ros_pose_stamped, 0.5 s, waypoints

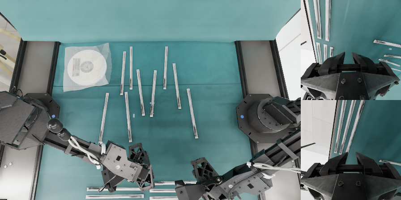R -234 -190 48, -3 11 -99, 94 34 1, 26. L -185 6 45, 5 -11 -99, 95 32 1, 25. Camera -156 -16 796, 29 1 -96, 1 -100 -1
right_pose: {position: {x: -0.2338, y: -0.1900, z: 0.0477}, orientation: {x: -0.574, y: -0.817, z: -0.038, w: 0.042}}
right_gripper: {position: 0.0259}
left_pose: {position: {x: -0.1847, y: 0.0065, z: 0.0452}, orientation: {x: 0.583, y: 0.810, z: -0.029, w: 0.052}}
left_gripper: {position: 0.0250}

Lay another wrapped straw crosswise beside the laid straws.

right_pose: {position: {x: -0.1957, y: -0.0963, z: 0.0571}, orientation: {x: -0.317, y: -0.948, z: 0.003, w: -0.010}}
right_gripper: {position: 0.0265}
left_pose: {position: {x: -0.0209, y: 0.0786, z: 0.0571}, orientation: {x: 0.315, y: 0.949, z: 0.002, w: -0.007}}
left_gripper: {position: 0.0261}
